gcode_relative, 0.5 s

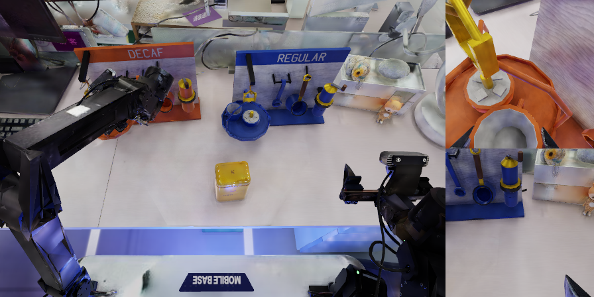R 235 -327 209, 91 1 -42, 1 -100 0, 87. L 434 267 138, 45 64 -63, 85 -53 6, 47. Camera 0 -5 716, 48 -2 -88, 1 -100 2

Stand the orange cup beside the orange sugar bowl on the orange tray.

T1 G91 G1 X0.0 Y0.0 Z0.0 A0.0 B0.0 C0.0 S87.1
T2 G91 G1 X3.3 Y4.7 Z-10.3 A0.0 B0.0 C0.0 S30.8
